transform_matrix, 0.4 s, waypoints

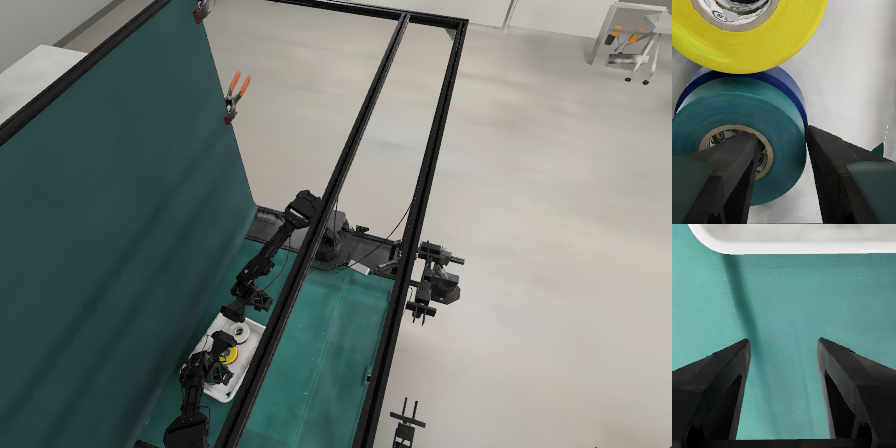R 142 -88 133, -1 0 -100, 99 -14 -1, 35. L 200 164 25, 0 -2 -100, -99 14 0, 23. Camera -314 368 1459, 17 -55 -82, -95 -30 0
right matrix: 0.135 0.991 -0.009 0.142 0.991 -0.136 0.000 -0.088 -0.002 -0.009 -1.000 0.133; gripper: 0.035
left matrix: -0.140 -0.990 0.002 0.200 -0.990 0.140 -0.015 0.164 0.015 -0.004 -1.000 0.025; gripper: 0.023

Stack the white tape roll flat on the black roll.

right matrix: 0.131 0.991 -0.011 0.141 0.991 -0.131 -0.006 -0.087 -0.007 -0.010 -1.000 0.131; gripper: 0.036
left matrix: -0.131 -0.991 0.011 0.200 -0.991 0.131 -0.024 0.161 0.023 -0.014 -1.000 0.044; gripper: 0.034
